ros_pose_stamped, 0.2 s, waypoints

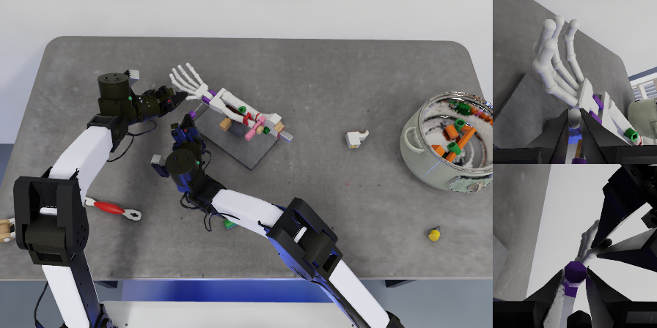R 490 131 145, 99 9 -12, 10 24 97, 17. L 545 150 166, 59 -70 -40, -19 -60 78, 9. Camera -1 4 928, 43 -2 -90, 0 -100 2
right_pose: {position: {x: 0.4897, y: 0.1308, z: 0.1448}, orientation: {x: 0.439, y: 0.607, z: 0.435, w: 0.500}}
right_gripper: {position: 0.0167}
left_pose: {position: {x: 0.5451, y: 0.1499, z: 0.1656}, orientation: {x: 0.834, y: 0.059, z: 0.325, w: 0.442}}
left_gripper: {position: 0.0090}

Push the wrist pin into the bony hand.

right_pose: {position: {x: 0.4921, y: 0.1277, z: 0.1436}, orientation: {x: 0.442, y: 0.606, z: 0.431, w: 0.501}}
right_gripper: {position: 0.0000}
left_gripper: {position: 0.0000}
